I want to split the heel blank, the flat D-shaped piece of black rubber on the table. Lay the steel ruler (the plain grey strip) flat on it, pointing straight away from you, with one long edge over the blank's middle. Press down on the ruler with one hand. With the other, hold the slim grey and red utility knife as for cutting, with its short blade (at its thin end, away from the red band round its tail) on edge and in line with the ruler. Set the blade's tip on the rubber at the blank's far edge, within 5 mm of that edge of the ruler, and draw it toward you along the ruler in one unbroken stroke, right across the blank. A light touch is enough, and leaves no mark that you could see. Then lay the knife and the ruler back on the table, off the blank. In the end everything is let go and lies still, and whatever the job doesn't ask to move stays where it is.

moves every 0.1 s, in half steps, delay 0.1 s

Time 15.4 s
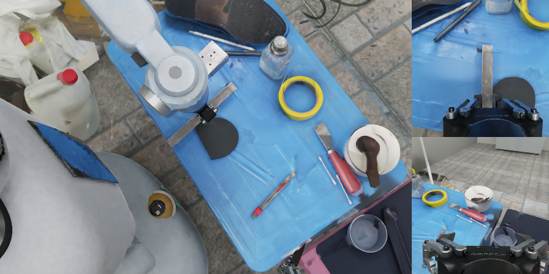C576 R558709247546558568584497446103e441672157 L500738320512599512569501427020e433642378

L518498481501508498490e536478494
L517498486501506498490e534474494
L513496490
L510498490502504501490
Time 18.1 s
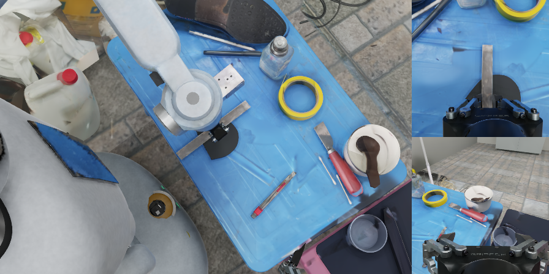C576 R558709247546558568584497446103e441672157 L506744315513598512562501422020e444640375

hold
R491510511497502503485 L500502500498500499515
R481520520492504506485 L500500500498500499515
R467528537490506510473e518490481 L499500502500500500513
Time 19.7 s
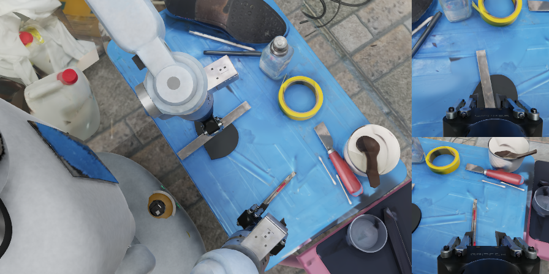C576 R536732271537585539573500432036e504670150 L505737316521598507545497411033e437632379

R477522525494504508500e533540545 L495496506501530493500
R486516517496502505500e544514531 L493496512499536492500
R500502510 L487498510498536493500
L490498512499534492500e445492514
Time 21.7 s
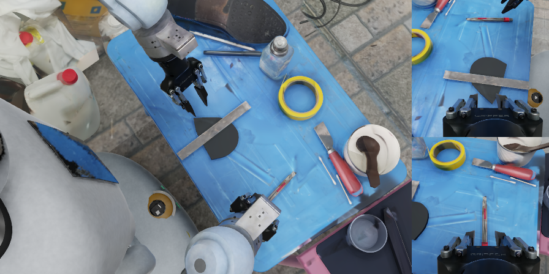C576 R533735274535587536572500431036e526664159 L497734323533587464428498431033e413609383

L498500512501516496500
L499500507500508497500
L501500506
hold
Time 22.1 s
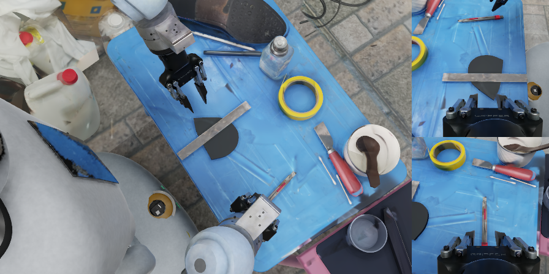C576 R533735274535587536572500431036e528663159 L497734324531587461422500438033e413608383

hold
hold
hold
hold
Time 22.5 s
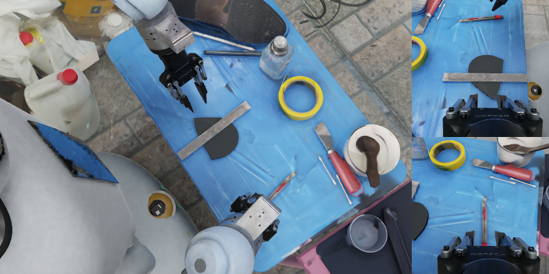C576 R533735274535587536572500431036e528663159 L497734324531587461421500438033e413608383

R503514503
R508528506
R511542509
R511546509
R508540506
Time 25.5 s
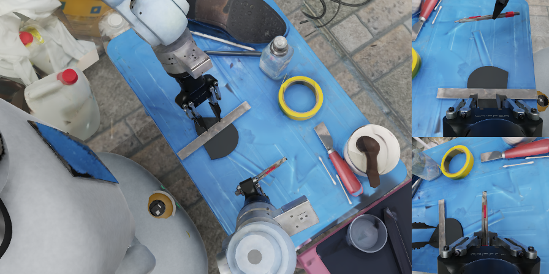C576 R525730286503586551544545422011e532655158 L504741316531587461422500438033e424616382

R483490520514516530490
R482490522514516530490
R486490520514516530490
R483492520514516530490
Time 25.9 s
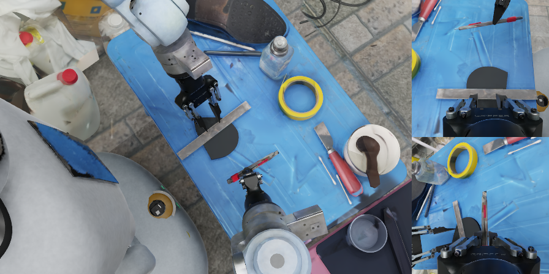C576 R521728290492580559526559423011e531653156 L504741315531587461422500438033e424616382

R483492520514516530490e482508488
R481490520514516530490e478512489
R481490523514516530490
R482490522514516530490
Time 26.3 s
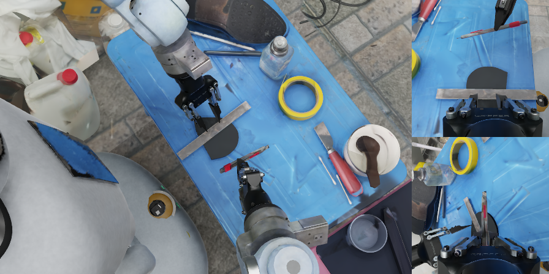C576 R516726295482570569501571429011e527654153 L504741315531587461421500438033e424616382

R482490522516516531490
R482490522516516531490
R481492523514516530490
R479490522514514530490e460540495
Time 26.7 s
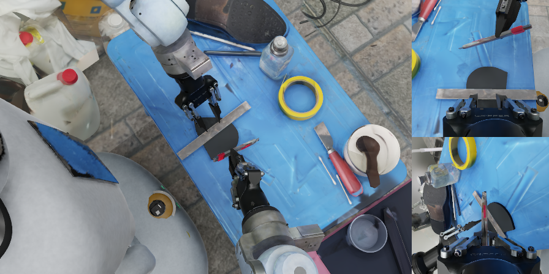C576 R512723299476557579477575439011e523658152 L504741315531587461421500438033e424616382

R479488522516514531490e453546495
R484490523515516533490
R482496522513516529490
R481500523512514526490
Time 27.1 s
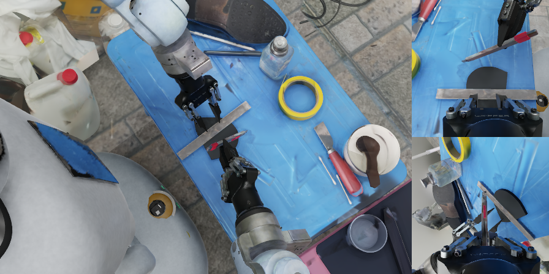C576 R508721304474543587455574450011e515665152 L504741315531587461422500438033e424616382

R484502513507508516490e455538504
R491506511504504508490e457538506
R495506512503504505490
R493510512503502505490
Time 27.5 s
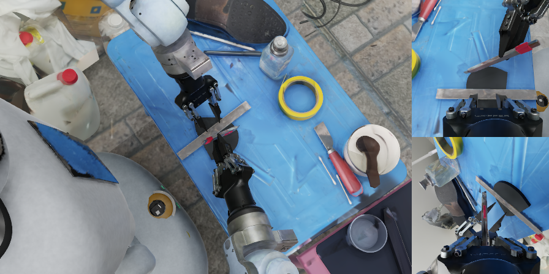C576 R506722306474538589447571454011e508671153 L504741315531587461422500438033e424616382

R492508509
R495504509502502501490e468526507
R498504509e462528508
R496506507
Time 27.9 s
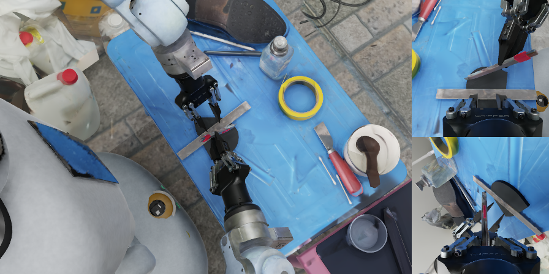C576 R504724308474536590445571455011e504676154 L504741315531587461422500438033e424616382

R498508506
R496504505
R499498504e483512504
R502494504e486510504
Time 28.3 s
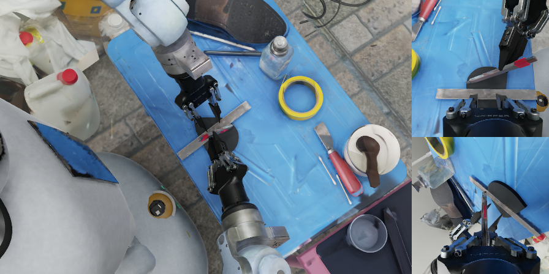C576 R503726309474537589445571455011e501678155 L504741315531587461422500438033e424616382

R502496501
hold
hold
R499498504 L501506498
R497500503 L504514495
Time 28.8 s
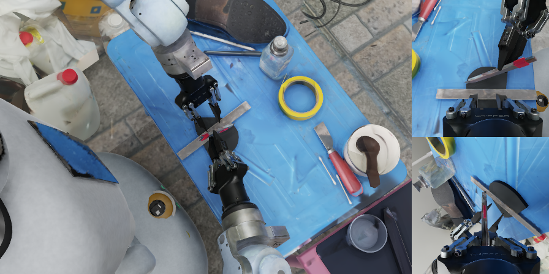C576 R504726309475536590445571456011e499679155 L504741315531587461421500438033e425616382

R495502506 L504518498
R495502506e478516508 L504518501
R498502506e475518508 L503512503
R500504503 L499510504
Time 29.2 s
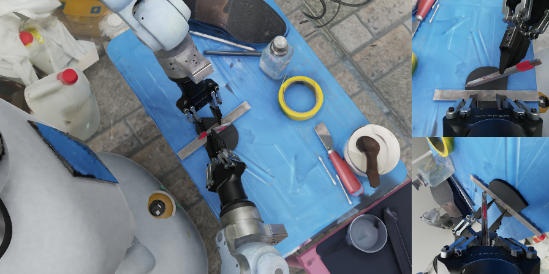C576 R503726310474536590445571456011e498680156 L505744314531586460421500438033e426618382

R500508500 L496512507
R500512500 L495510506
R500512500e481512508 L494510508
R499510502e479514506 L494510508
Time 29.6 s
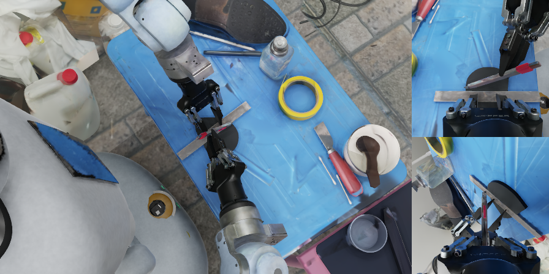C576 R503728310474536590445571456011e496682157 L505744314532586460421501438033e426618382

R500508500 L494508508
R501508498 L494508508
R501506498 L494508508
L495508506
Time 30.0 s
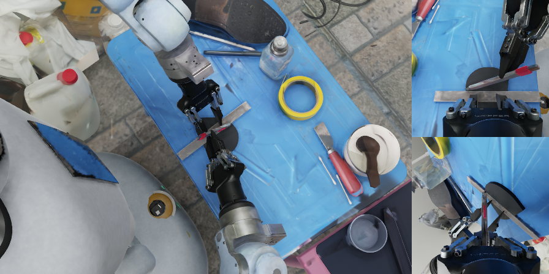C576 R503729310474536590445571456011e493683158 L505744314532586460421501438033e426618382

L495508506
L495508506
L495506506
L495506506
L495506506
L495506506
L495506506
L495506506
L495506506
L495506506
L495506506
R497500497 L495506506
R492500494 L495506506
R483500489 L495506506
R477500484 L495506506
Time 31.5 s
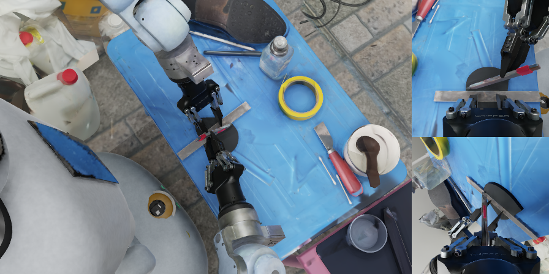C576 R502729309475536590445571456011e493682157 L505744314532586460421501438033e426618382

R472500480 L495506506
R474500478 L495506506
R471500479 L495506506
R471502479 L495506506
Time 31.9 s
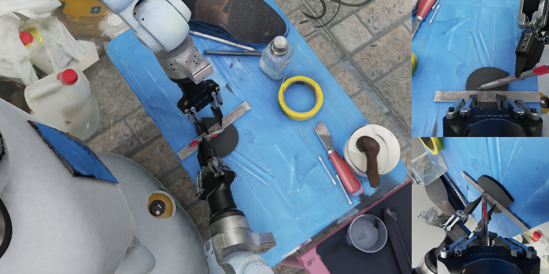C576 R498729306475536590445571456011e490680154 L505744314532586460421501438033e426618382

R471502479 L495506506
R472502477 L495506506
R471500479 L495506506
R471500479 L495506506
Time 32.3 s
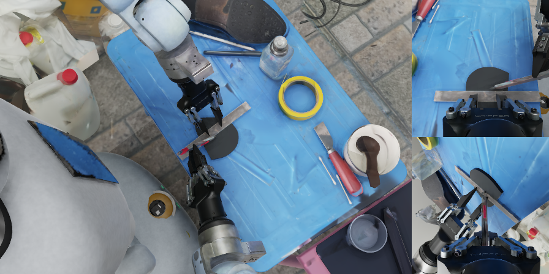C576 R492729301475536590445571456011e487675150 L505744314532586460421501438033e426618382

R471502479 L495506506
R474502478 L495506506
R481502485 L495506506
R486498489 L495506506
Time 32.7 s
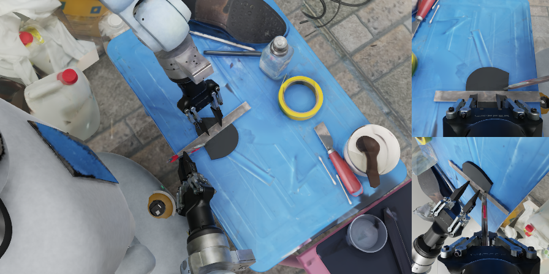C576 R488729298475536590445571456011e484672147 L505744314532586460421501438033e426618382

R486494489 L495506506
R486492489 L495506506
R492492494e514486493 L495506506
R495486493e518484491 L495506506
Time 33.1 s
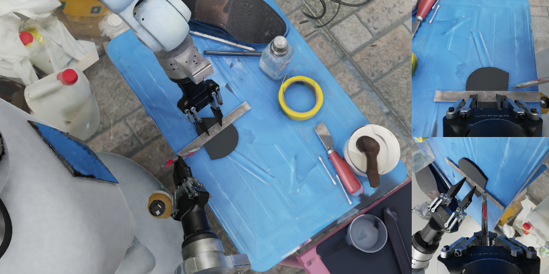C576 R486729296475536590445571456011e484670145 L505744314532586460421501438033e426618382

R492480494 L495506506
R495484496 L495506506
R498492499 L495506506
L495506506
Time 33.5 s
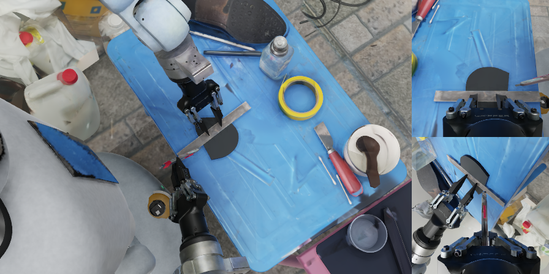C576 R485726295475536590445571456011e486667144 L505744314532586460421501438033e426618382

R499496502 L495506506
R499496502 L495506506
L495506506
L495506506
L495506506
L495506506
L495506506
L495506506
L495506506
L495506506
R510498488500498497490 L494498508
R520494475 L492490509
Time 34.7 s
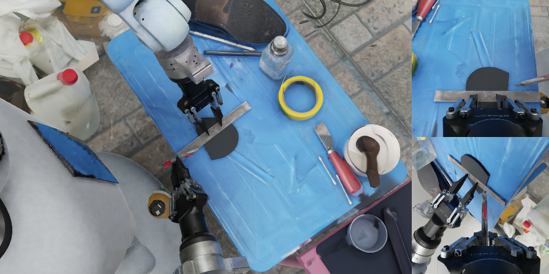C576 R486726294474536590446571456011e487666143 L505744314532586460421501438033e426618382

R531496469498494490490 L492480509500496503500
R534498468496490483490 L496472502499492502500
R536502475493484476490 L501472498500486500500
R532508480494482472490e561468498 L505474497500482500500
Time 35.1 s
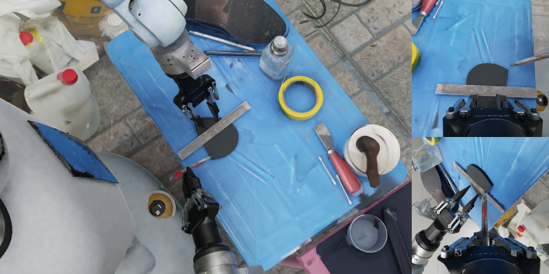C576 R491725289473540587454574451011e493660141 L503742316532587463425499434033e423616383

R534508487495480468490e563470502 L505482494499478502500
R531510487493480468490 L508488494500474500500
R532508490493480468490 L503492490499472502500
R532506490495478468490 L503492487497472503500
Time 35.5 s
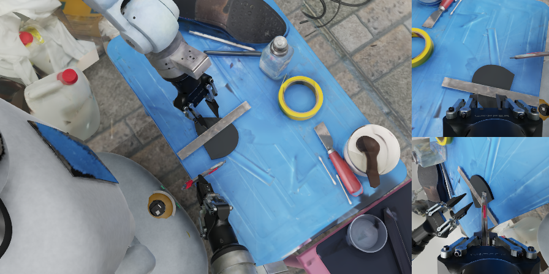C576 R498728286471551581478579443011e504655142 L504740317536588470438499422033e420618383

R532508490495478468490e555470509 L506490489499472502500
R533510488493480468490e558466511 L506490489499472502500
R529508490494480469490 L502492488499472502500e511506499
R529508490494480469490 L503492490500470503500e518502497
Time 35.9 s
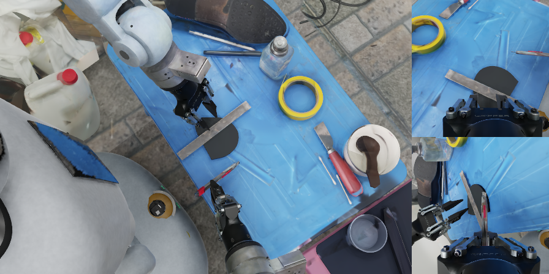C576 R505730283472562573509578438011e515649144 L504740317540589479459497409033e419622384

R530510489493478468490 L503492490500472503500
R530508489493478468490e545468514 L507490488499474502500
R529508490494480469490e545466514 L507492488499472502500
R529508490495480468490 L507492488499472502500
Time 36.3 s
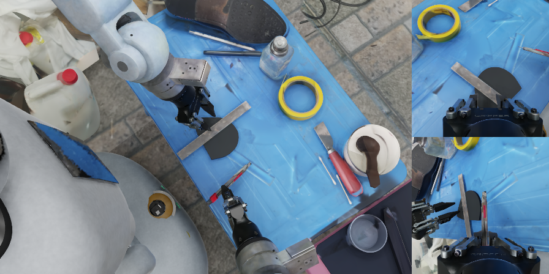C576 R511732280477571566535569437011e521645146 L504739317541591489480497402033e422625383

R529510490494480469490 L505492488499472502500
R530510489494478469490 L506492489499472502500
R530508489494478469490e527480512 L507492488499472502500
R529508490494480469490e527478512 L508492491500472500500
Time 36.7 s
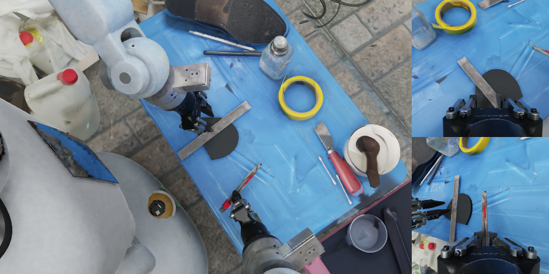C576 R517734278483578561556558441011e525642147 L504739316540592497499497400033e425629382

R529508490493480468490 L506492489499472502505
R529508490493480468490 L505492488499472502505
R529508490494480469490 L509492492499470502500
R529508490494480469490e515488507 L506494489499470502500
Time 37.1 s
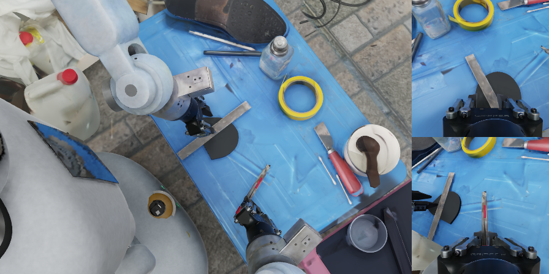C576 R523736276494583555576540448011e529640149 L504739316537593506521498402037e430633381

R530510489494480469490e516488508 L509494492500472500500e523536488
R532508490494478469490 L508494494499472502500e524532486
R527510489493478471490 L508494494499470502500
R528508492494480469490 L509492495500470503500
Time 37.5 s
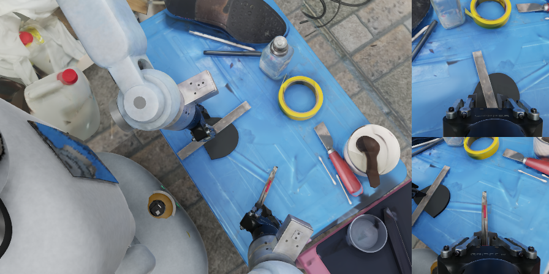C576 R530738273505586551590519460011e531639150 L504739315533593514541499409038e436639378

R522514492496484473490 L508494494499472502500
R516518493495488481490e508504506 L511494496500476500500
R509516495496492489490e509498508 L505496497500484500500e533478491
R513514497498496493490 L507496495498490499500e534466494
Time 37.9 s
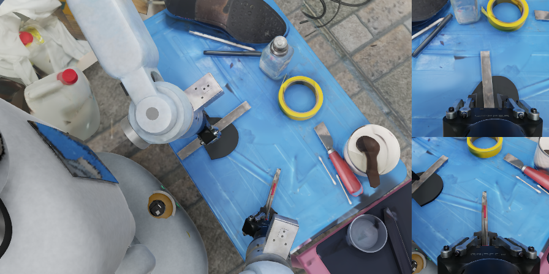C576 R534740272514586549595502469011e531640151 L505739314528594520557501418038e441642375

R510516498499498494490 L507494504501494498500
R506516499 L506496502500494500500
R501514498500498497490 L504496501500494500500e522472495
R501510498 L507494501e525464495
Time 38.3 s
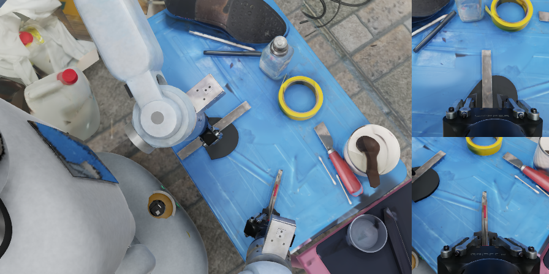C576 R536743271516586549596498472011e532641152 L505739314526594521562500421038e446638374

R500510500e508498506 L507492504
R502512501e509500508 L505496504
R506512499 L503496500e517474496
R504508498 L503496500e517472496
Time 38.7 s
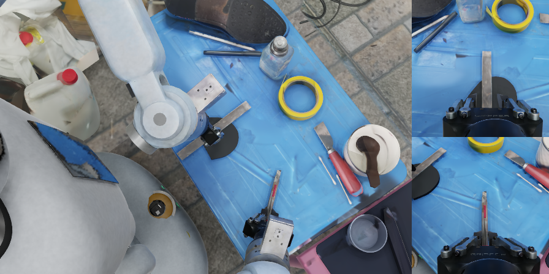C576 R536745271516586549596498472011e532642153 L505738314526594521562500422038e448634374

L503496503
hold
hold
hold
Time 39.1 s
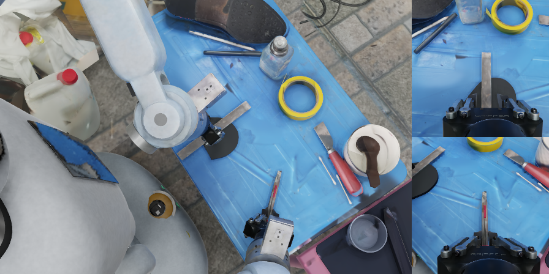C576 R536745271516586549596498472011e532642153 L506738315526594521562501422038e449632374

hold
hold
hold
hold
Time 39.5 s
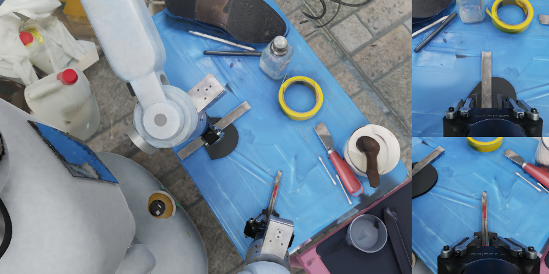C576 R536746271516586549596498472011e532642153 L506738314526594521562500422038e450632373

hold
R500500500500500500520 L501512498
R500500500500500500520 L501524498
R500500500500500500517 L500532500
R500500500500500500506 L499532502
R500492500 L499524502e511502493
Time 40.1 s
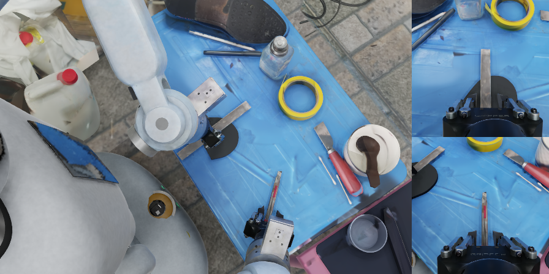C576 R536746271516586549596498472029e533641153 L506743314527594521562500421038e451633373

R500482500 L499518502e512496495
R505470497500500500507e516462503 L502506504
R509464495500500500507e517452504 L502504504
R521460494500498497515 L502502504
